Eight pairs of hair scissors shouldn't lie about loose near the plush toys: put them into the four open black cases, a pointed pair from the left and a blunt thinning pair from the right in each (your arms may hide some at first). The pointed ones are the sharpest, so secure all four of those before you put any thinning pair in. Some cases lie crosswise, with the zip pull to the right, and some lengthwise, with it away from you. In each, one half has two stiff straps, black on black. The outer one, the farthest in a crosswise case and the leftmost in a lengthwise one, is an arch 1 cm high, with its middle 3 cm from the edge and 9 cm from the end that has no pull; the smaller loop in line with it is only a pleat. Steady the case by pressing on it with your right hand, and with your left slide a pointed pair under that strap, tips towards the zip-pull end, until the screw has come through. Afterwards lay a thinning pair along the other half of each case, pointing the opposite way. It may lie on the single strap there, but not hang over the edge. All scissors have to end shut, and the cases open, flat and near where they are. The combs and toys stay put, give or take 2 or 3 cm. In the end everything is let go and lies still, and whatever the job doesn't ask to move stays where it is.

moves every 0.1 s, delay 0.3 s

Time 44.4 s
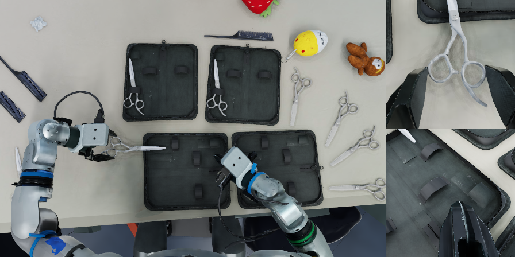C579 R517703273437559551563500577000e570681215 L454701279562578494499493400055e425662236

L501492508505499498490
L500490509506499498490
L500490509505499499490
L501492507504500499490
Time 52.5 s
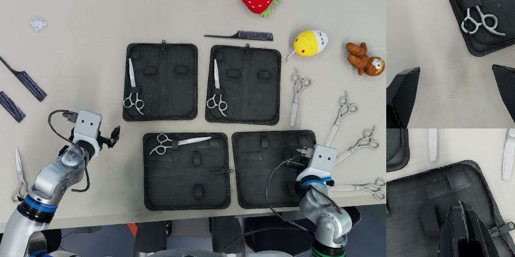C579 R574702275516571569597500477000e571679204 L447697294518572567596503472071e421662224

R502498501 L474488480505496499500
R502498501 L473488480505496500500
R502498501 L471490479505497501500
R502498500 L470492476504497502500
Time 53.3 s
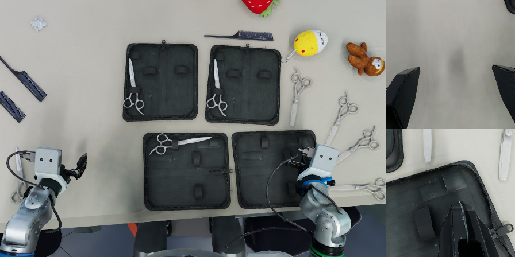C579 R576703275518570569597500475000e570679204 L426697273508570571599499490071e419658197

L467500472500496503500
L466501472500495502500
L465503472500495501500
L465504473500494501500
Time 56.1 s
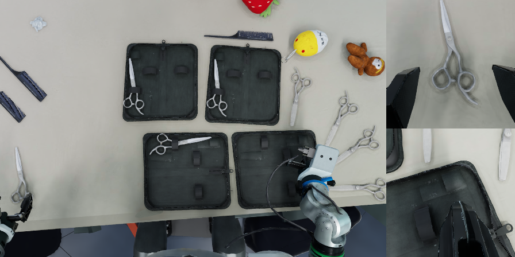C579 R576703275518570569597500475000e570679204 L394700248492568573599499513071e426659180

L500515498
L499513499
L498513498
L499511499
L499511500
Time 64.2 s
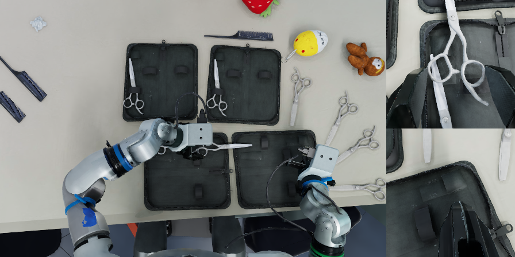C579 R576703275518570569597500475000e570679204 L511703280560580495499495400055e448664255

L506490505504501498490
L505491504503501498490
L503493503502501498490
L503495502
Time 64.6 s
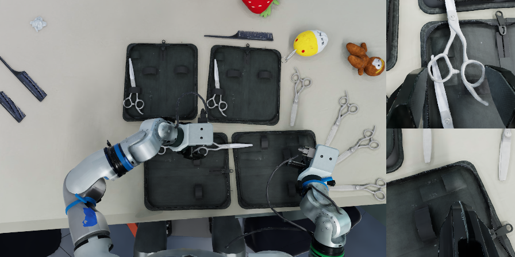C579 R576703275518570569597500475000e570679204 L511702281560580495498495400055e449664255

L501497502
L500498501
hold
hold
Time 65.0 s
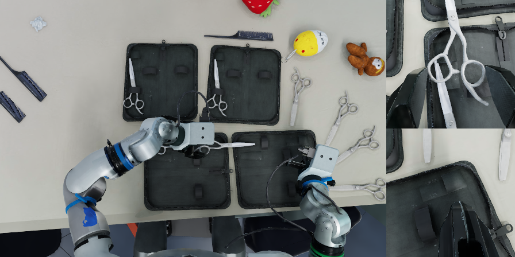C579 R576703275518570569597500475000e570679204 L512701281562579496497497400055e449663255

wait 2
R502506499 L502502501
R504512497 L504504501500500501490
R505516496 L505506502
R504515497 L505507502
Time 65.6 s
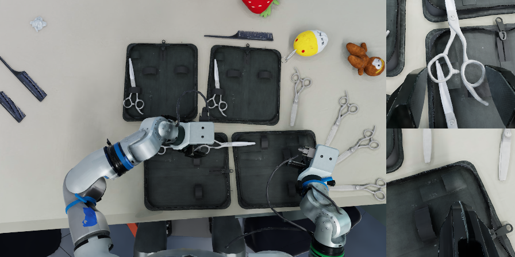C579 R576703276518570569597500475000e570680204 L512701281562578496497498400055e449663255

R502512498 L506508502
R501511498 L508508502500500502490
R501508497 L512506501
R500506497 L515504500501499502490
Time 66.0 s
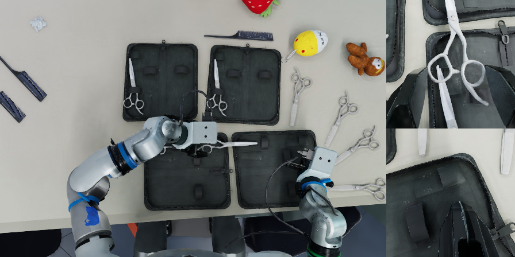C579 R577707275517570570597500475000e569680202 L514701282562579496497497400055e451663256

R500505496 L517505499500497501490
R500505496 L517506500500497500490
R500505496 L518508500500497497490
R500505496 L518510500500496495490
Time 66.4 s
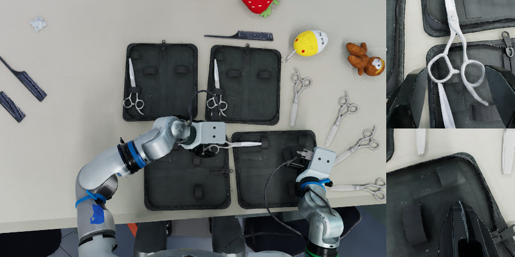C579 R577709275518568571597500475000e568680201 L519703282561579496497498400055e455664257

R500505496 L518511499501496494490
R500505497 L517511499501496494490
R500505497 L515509500501497495490
R500505497 L515507500501497496490
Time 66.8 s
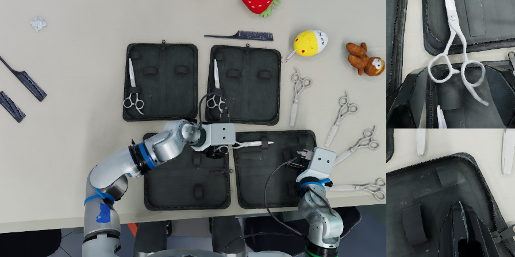C579 R577709275518568571597501475000e568680201 L525704282563577498500498400055e460666257

R500505496 L515505500501498498490
R500505497 L516505500501498499490
R500505497 L516504500501498500490
R500505497 L516502501502497500490
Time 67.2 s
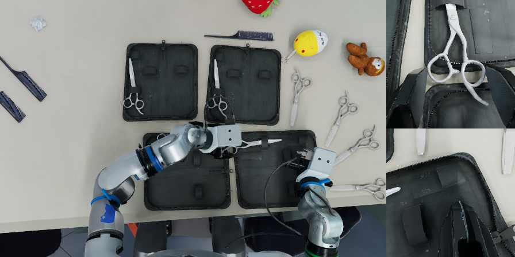C579 R577709275518568571597500475000e568680201 L531707282568573503504500400055e463670255

R500505496 L510502500
R500505497 L509502501
R500505497 L509502501501499501490
R500505497 L510502500
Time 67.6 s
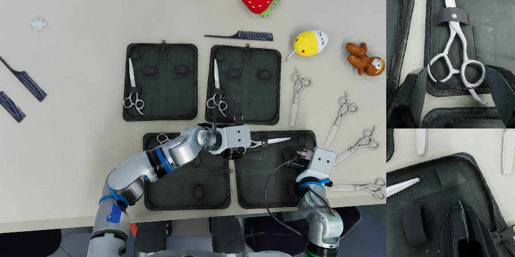C579 R577709275518568571597500475000e568680201 L537707282569572505507501400055e468670255

R500505496 L507501499501499501490
R500505497 L506501500
R500505497 L508501500502499501490
R500505497 L509501499
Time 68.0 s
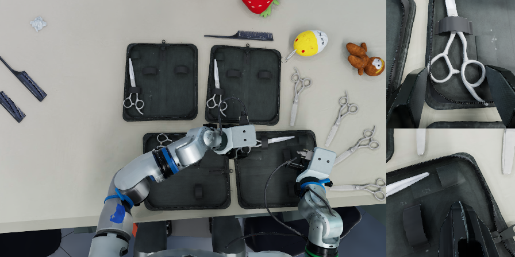C579 R577709275518568571597500475000e568680201 L539707283569572507509501400055e471670255

R500505496 L508502499
R500505496 L505502499
R500505497 L503501499
R500505497 L502501499
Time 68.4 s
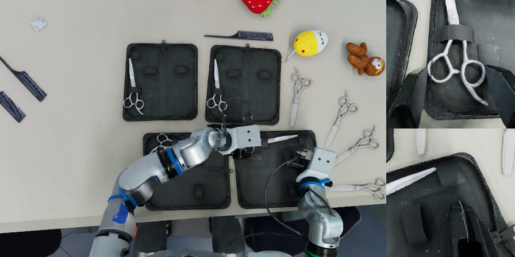C579 R577709275518568571597500475000e568680201 L542707283568573509510502401055e473670255

R500505497 L502501499
R500505496 L502501499
R500505496 L501501498
R500505497 L501501498
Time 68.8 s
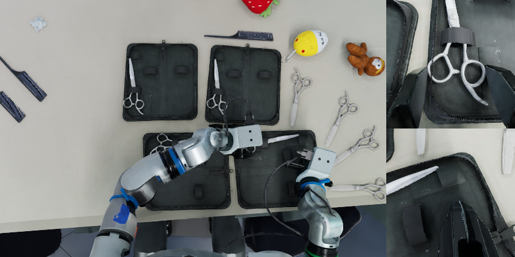C579 R577709275518568571597500475000e568680201 L543707283568573509511503401055e474669255

R500505497 L501501498
R500505496 L501501498
R500505496 L501501498
R500505497
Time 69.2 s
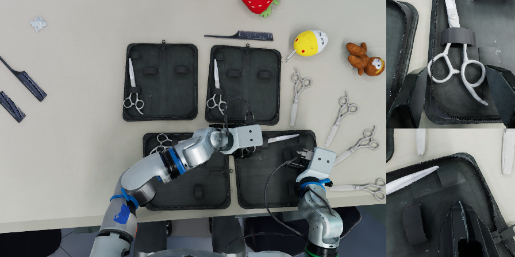C579 R577709275518568571597500475000e568680201 L543707283568573509511503401055e475669255

R500505497
R500505497
R500505496 L500500499499500500516
R499505496 L500500499499500500516
R500505497 L499500500499499500514
R499505497
R499505497
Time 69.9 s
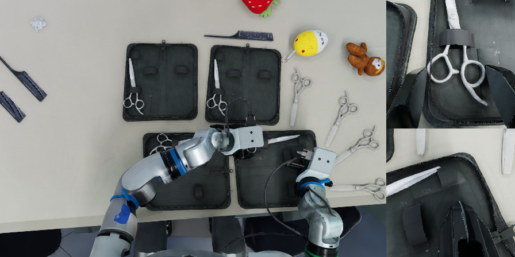C579 R577709275518568571597500475000e568680201 L543708283568573510510504401056e475669255

R499505496 L499501502
R499505496 L499501502
R499494496498500500534 L499490501
R500483496498500500534 L499479501
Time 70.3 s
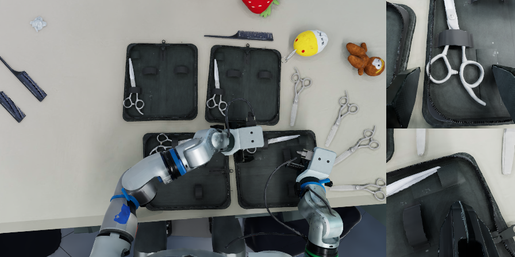C579 R577709275518568571597500475000e568680201 L543707283568573509510504401070e475669255

R505471491502500499526 L490471501501497498500
R507460492509497499508 L482469502502494496500
R512460486513497498500 L471477502503491495500
R514460484516496498500 L468485500502490494500
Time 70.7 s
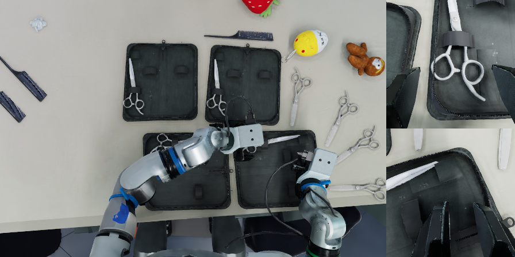C579 R577707273518570569597499475030e568679200 L542704284567573510512504401070e473668255

R517460483519497496500 L464490502503489493500
R520460482520497493500 L464490503504489492500
R521463481521497490500 L464490504504489492500
R522466479522497487500 L464489505504488493500
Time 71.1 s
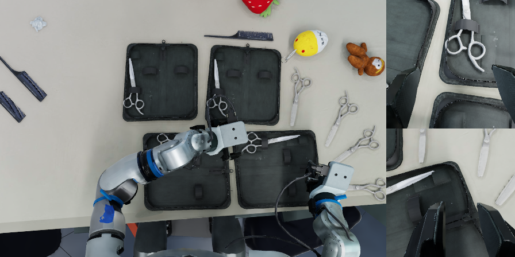C579 R580697268516564575597503477034e569675193 L533699285568570519522505403070e464670255

R522472480521498483500 L463489505504488493500
R522477480519499481500 L463490505504488493500
R519484482517500479500 L462490505505488492500e472512474
R517489483515500479500 L464489506505488492500e475511472
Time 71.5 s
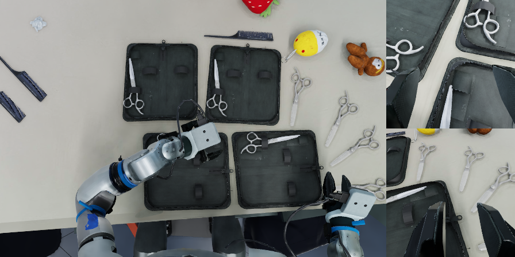C579 R587687261517543589598503480034e560673182 L518697286569564532537507407070e451675249

R515493486513500478500 L462488507506487493500
R514495488511501477500 L460488509506487494500
R514498489510502476500 L459490507505487494500
R514498490508502475500 L460490505505487494500
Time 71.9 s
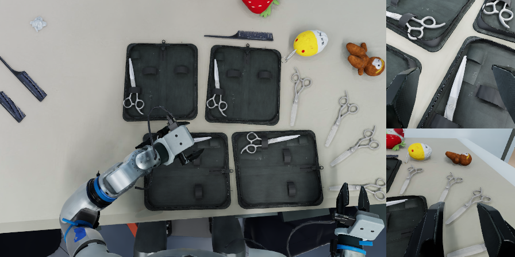C579 R595682254524515596596486478034e549678180 L503696286568557546552506415070e440679238

R515500492506503475500 L460490503504487494500
R515501493505504475500 L461490503504487495500
R516501497502505475500 L460490503503487495500
R517500499500507475500 L459490502503487496500
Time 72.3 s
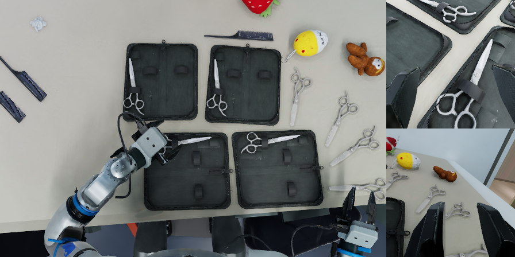C579 R600682252528496596590465473034e547684186 L488695287562552559566506425070e432680228

R518499502497510477500 L458491500502487496500
R519499504496512478500 L459491498502488497500
R519498508493515482500 L459492497501488498500
R519497511492517486500 L459492496500488499500
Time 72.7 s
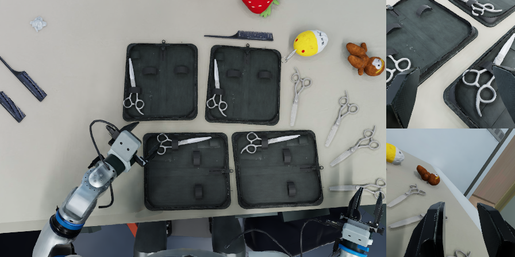C579 R605684252530486594577446467034e549688193 L476693287555548568576505436070e428679218

R518496512491520492500 L459492494499487499500
R517495512492521496500 L458493493498487499500
R515494510493523500500 L458494491497488500500
R513493509494523502500 L458496490496488501500
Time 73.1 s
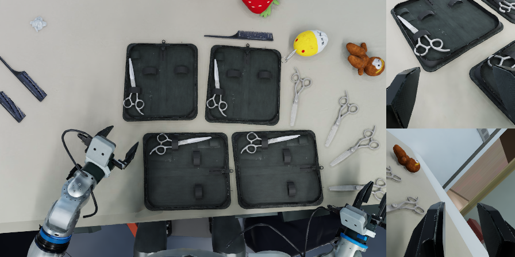C579 R611685255543484589558430459034e551690199 L461692285544547577586503449070e425677209

R510493509495522504500 L457497489496487501500
R509494509496521505500 L457497488496486501500
R507496507497521507500 L457497488495486501500
R505497506498521509500 L456497488495487501500
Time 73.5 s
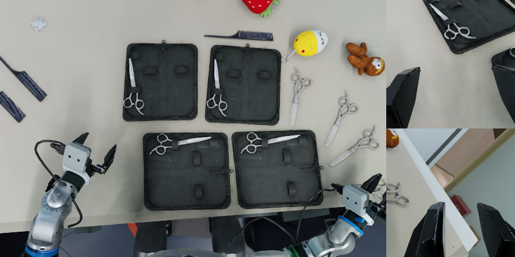C579 R617685259567493574545425451034e545694206 L446690281531549581593501464070e424674201

R503497504498521510500 L464499490496489501500
R502497504499520510500 L470499492496491501500
R500499504500519511500 L483501494497495500500
R499500504501518512500 L490503495497498500500
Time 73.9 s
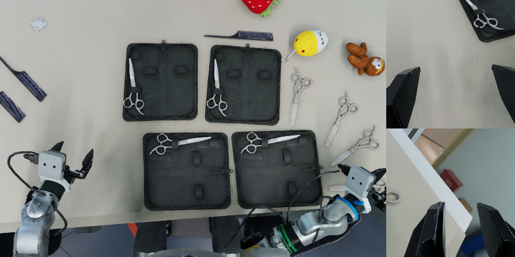C579 R620685261583502556540427444034e542695215 L434688277519552583597500477070e424671196

R499499504501518512500 L496503497
R499499503501517512500 L497503497
R498501503502517513500 L497503498
R497502503503516513500e503481536 L497502498
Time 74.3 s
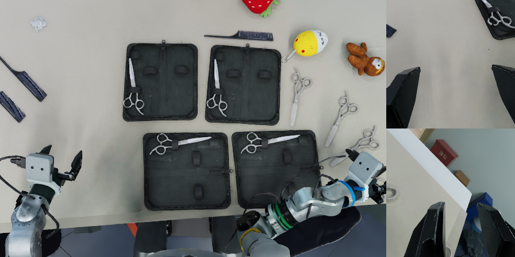C579 R620686262593518532535433434034e540693229 L427688275514554583599500484070e424670194

R496502504504516514500 L498502498
R497502501503515514500 L498501499
R497502500503515514500
R496502501504514515500
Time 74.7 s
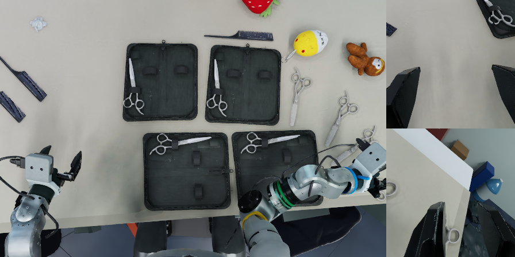C579 R620688262594533514532440427034e541689240 L427688275514554583599500484070e424670194

R496502502505514515500
R496502500506514515500
R495503501506512515500
R495503500507512515500
